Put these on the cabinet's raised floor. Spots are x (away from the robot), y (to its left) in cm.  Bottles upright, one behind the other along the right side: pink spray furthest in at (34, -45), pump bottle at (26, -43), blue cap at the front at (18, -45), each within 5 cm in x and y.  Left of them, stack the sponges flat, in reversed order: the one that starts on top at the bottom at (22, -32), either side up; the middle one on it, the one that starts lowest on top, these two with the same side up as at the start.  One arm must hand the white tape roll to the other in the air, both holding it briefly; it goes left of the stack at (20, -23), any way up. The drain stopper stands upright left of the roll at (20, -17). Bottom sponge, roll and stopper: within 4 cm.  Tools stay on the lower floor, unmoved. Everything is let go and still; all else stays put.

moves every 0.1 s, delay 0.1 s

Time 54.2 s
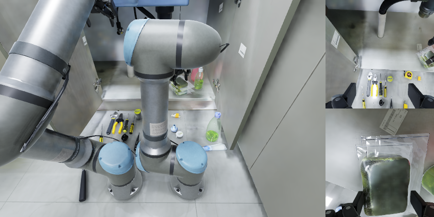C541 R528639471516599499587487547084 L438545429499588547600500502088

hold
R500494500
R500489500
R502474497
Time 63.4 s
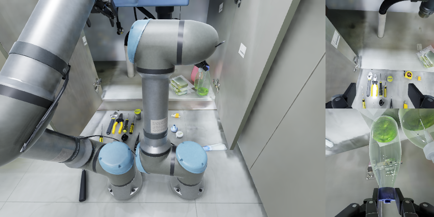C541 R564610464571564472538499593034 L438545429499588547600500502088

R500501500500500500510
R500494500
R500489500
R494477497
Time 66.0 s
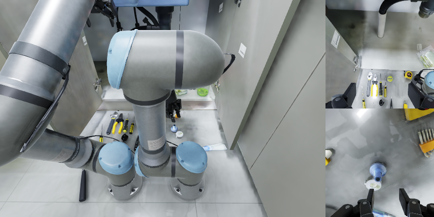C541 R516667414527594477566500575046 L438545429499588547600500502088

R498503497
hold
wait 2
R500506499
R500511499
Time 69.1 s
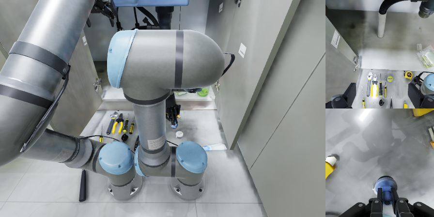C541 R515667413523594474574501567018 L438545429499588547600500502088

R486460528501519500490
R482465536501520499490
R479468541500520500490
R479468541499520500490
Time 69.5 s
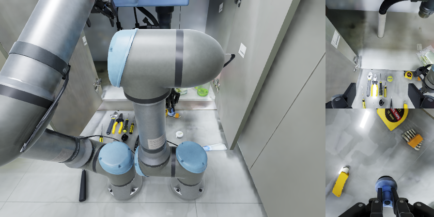C541 R510652423516594470588500547018 L438545429499588547600500502088

R483473534500516500490
R486479527500513500490
R493489514500507500490
R497495507
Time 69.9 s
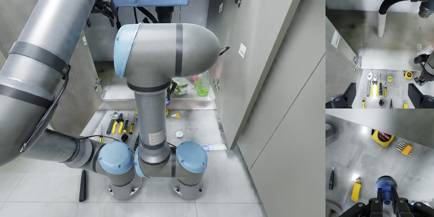C541 R504642435509594466596500527018 L438545429499588547600500502088

R500500501
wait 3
R497500508500502500490
R488500527501508500490
R476501552501516500490
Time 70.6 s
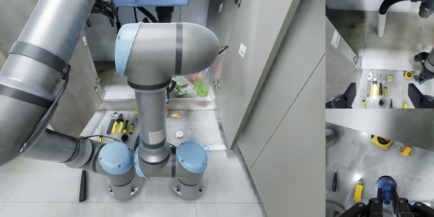C541 R503642437509594466597500525018 L438545429499588547600500502088

R467504569501523500490
R464508573500525500490
R467511563499522500490
R476510542499514500490
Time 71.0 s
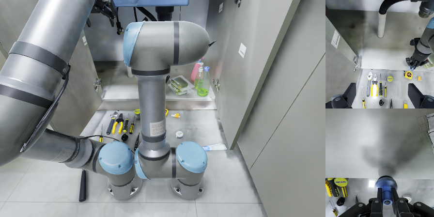C541 R490644464499594466600500495018 L438545429499588547600500502088

R488506519499506500490
R497501504
hold
hold
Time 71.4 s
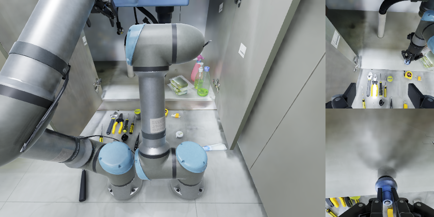C541 R488646469497594465599500490018 L438545429499588547600500502088

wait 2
R500503500
R500506500500501501490
R500508500
R500507500
R500505500500500500515
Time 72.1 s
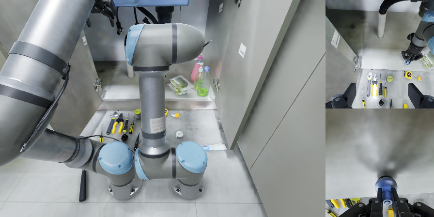C541 R488647469496594466599500489018 L438545429499588547600500502088

R500503499500500500515
R500502499500500500515
R500500499500500500507
R500494500
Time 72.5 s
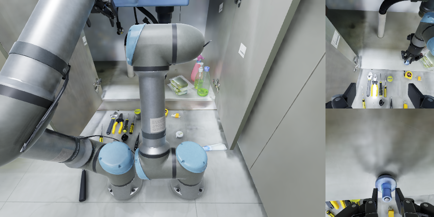C541 R488648469496594466599500489033 L438545429499588547600500502088

R500488500
R503474491
R507464482
R512460469
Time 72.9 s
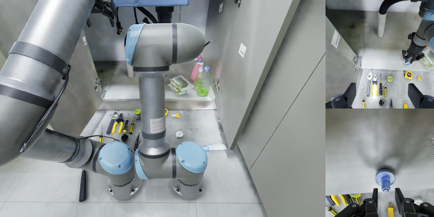C541 R488640466496594466599501489032 L438545429499588547600500502088

R515465462
R513473464500500500532
R511479472500500500532
R506490485500500500532
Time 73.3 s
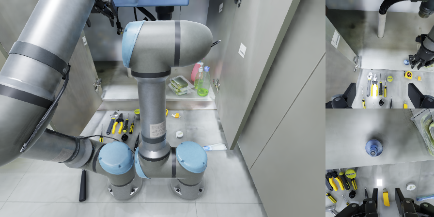C541 R493629454496594466599501489045 L438545429499588547600500502088

R503496493500500500519
R500500499499500500507
hold
hold
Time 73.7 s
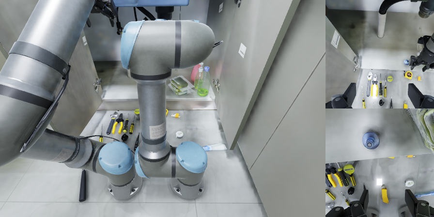C541 R494628452496594465599501489064 L438545429499588547600500502088

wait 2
R504503498
R513511492500503500500
R526522482500507500500
R537532470499512500500
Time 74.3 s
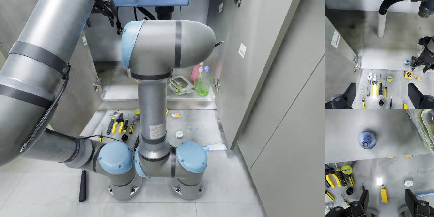C541 R497631450495594465599500487064 L438545429499588547600500502088

R543541459499514500500
R544547449499516500500
R541551441499517500500
R534552437499517500500
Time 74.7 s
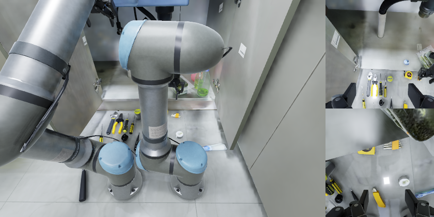C541 R512646435489593465595500469064 L438545429499588547600500502088

R525551436499516501500
R516547439499515501500
R509540446499513501500
R504531458499510500500
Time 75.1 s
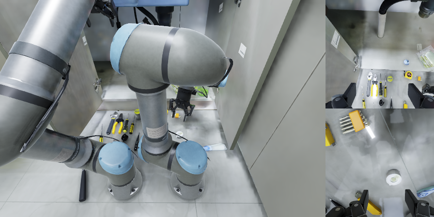C541 R521665412481592467587500451064 L438545429499588547600500502088

R501519474500507500500
R500508489500503500500
R500501498
hold
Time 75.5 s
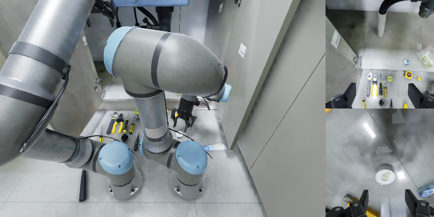C541 R521671403478592468583500444064 L438545429499588547600500502088

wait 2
R500505500
R500511500
R499515500
R499515500
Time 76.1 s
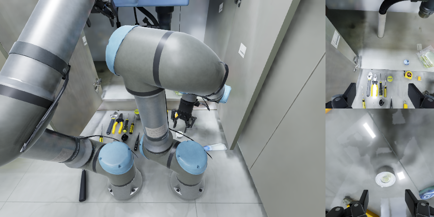C541 R521673403478592468583500444064 L438545429499588547600500502088

R499515500
R499516499
R499515499
R499515499
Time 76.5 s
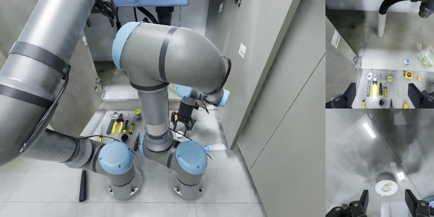C541 R521679403479592468583500444064 L438545429499588547600500502088

R500512499
R499509499
R499504499499500500460
R499502500499500500460
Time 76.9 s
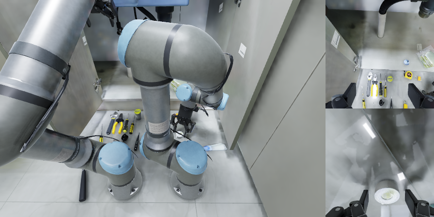C541 R521683403478592468583500444064 L438545429499588547600500502088

R500500500499500500460
R500500500500500500460
R500500500500500500460
R500500500500500500460
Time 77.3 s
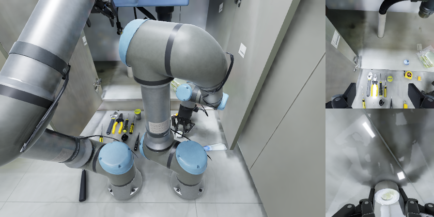C541 R521683403478592467583500444042 L438545429499588547600500502088

R500500500500500500460
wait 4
R500494500
R500488500
R500467500
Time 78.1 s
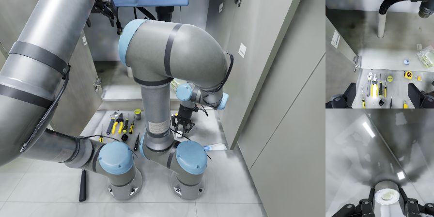C541 R521681403478592467583500444042 L438545429499588547600500502088

R500452500
R501440501
R501441501
R495447510
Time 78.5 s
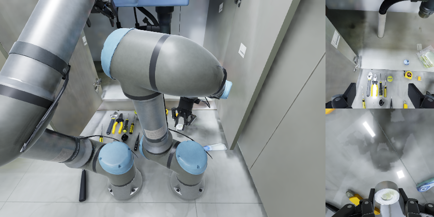C541 R521662403478592467583500444042 L438545429499588547600500502088

R488453519
R484466525
R485475523
R491489514
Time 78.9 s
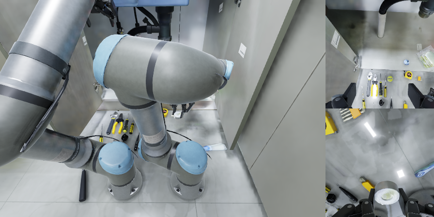C541 R517649409479592467583500444042 L438545429499588547600500502088

R496495506
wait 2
R498501498499501500490
R492504492495504502490
R482508482488507505490
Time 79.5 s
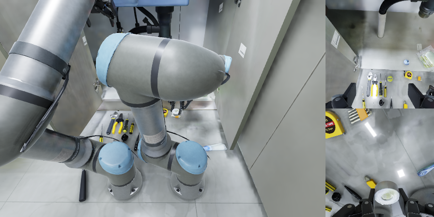C541 R515647411478592467583499444042 L438545429499588547600500502088

R471511472481511507490
R463509463474514508490
R457505456468517508490
R452498451461519508490
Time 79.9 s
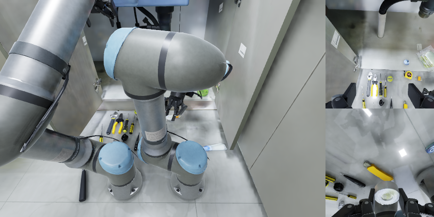C541 R505650401465578449574490433042 L438545429499588547600500502088

R449488450455519506490
R448477452449519504490
R450466457444518501490
R453456465440516498490
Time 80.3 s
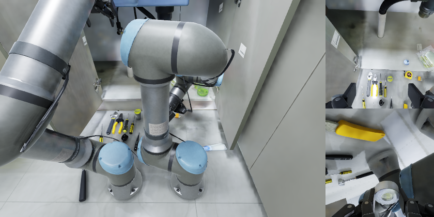C541 R486645383444537426559454433042 L438545429499588547600500502088

R457448477436513495490
R462444491433508493490
R467444505431504492490
R473447518431499492490
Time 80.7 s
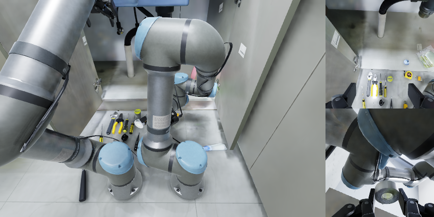C541 R469623376432471432545411492042 L438545429499588547600500502088

R477454530431496492490
R481463539433492492490
R484474544436489493490
R486484546440487495490
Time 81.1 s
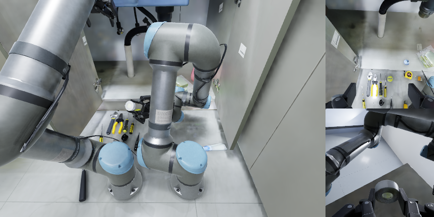C541 R462609387431437465536428559042 L438545429499588547600500502088

R488493545445487497490
R489501542451487498490
R491506536458488500490
R492508529466490500490
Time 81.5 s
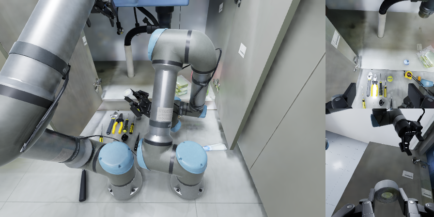C541 R458607405431428505518489598042 L438545429499588547600500502088

R494507521475492501490
R496505513485495500490
R498503505493498500490
hold
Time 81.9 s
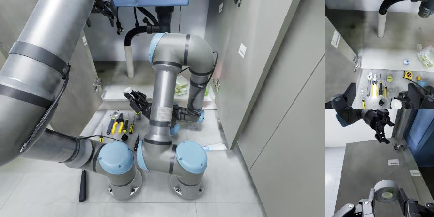C541 R456609410431430516511512599042 L438545429499588547600500502088

hold
hold
hold
L502508499499501499500
L508530495495502495500
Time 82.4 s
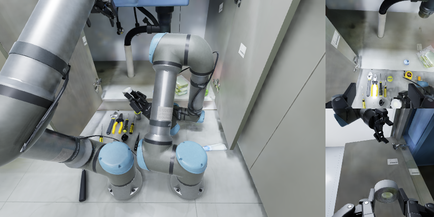C541 R456609410431430517511513599042 L439545429499588547600500501088

L516560489491504490500
L523584482487506486500
L527596476487507483500
L527596471487506481500
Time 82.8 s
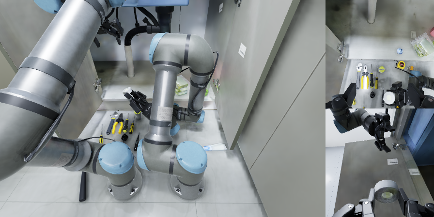C541 R456609410431430517511513599042 L445568425513592536599487497088

L525588469489505481500
L521569472491504483500
L514544481495502489500
L506519491498500495500
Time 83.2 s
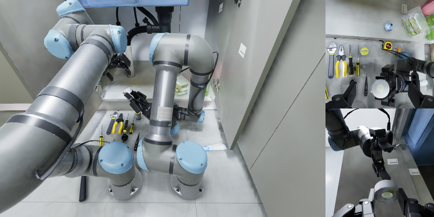C541 R456609410431430517511513599042 L454599414538590521593463494088

L501505498
hold
hold
hold
L502505499500500500471
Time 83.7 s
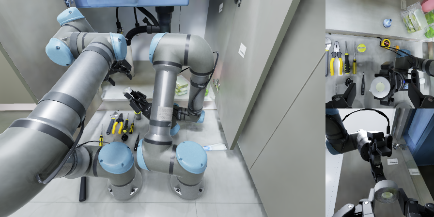C541 R456609410431430517511513599042 L454600413538590521592462494088

L503509498500501500471
L504511497500501500473
L504511497500500500489
L504511497
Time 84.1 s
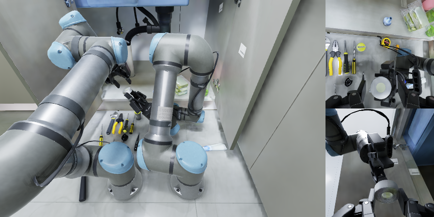C541 R456609410431430517511513599042 L455604412538590521592462494059

L504512497
L503511497
L504511497
L503509498
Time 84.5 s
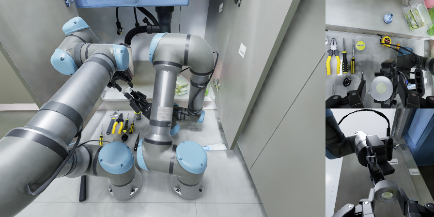C541 R456609410431430517511513599042 L456607411538590521592462494059

L502507499
L501503500500501500460
L500501500500501500460
L500500500500501500460
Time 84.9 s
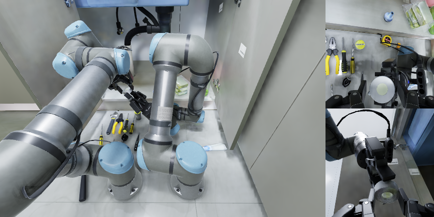C541 R456609410431430517511513599042 L457610411538590521592462494050

L500499499500500500460
L500500500500500500460
L500500500500500500460
hold
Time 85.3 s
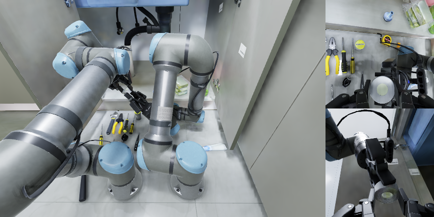C541 R456609410431430517511513599042 L457610411538590521592462494043

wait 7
R500500501500500500516
R500500501500500500517
R500500500500500500516
R500500500500500500512
